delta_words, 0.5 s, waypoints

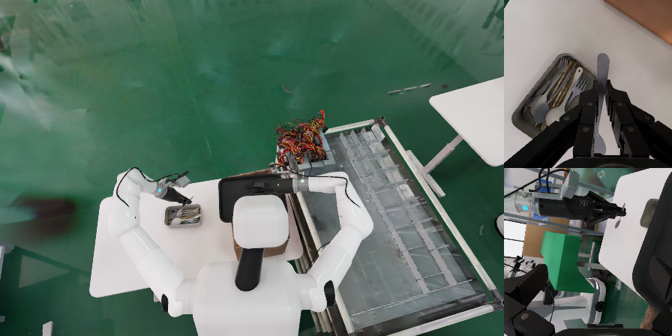R -50 1113 572, -95 29 8, 30 91 28, 97. L -353 1300 597, 33 93 19, 69 -9 -72, 7. Camera 1581, -1 85 52, 100 2 0

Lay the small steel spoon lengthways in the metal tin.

R right 0 close 1 L left 30 down 140 near 2 cw 26 tipleft 22 close 7
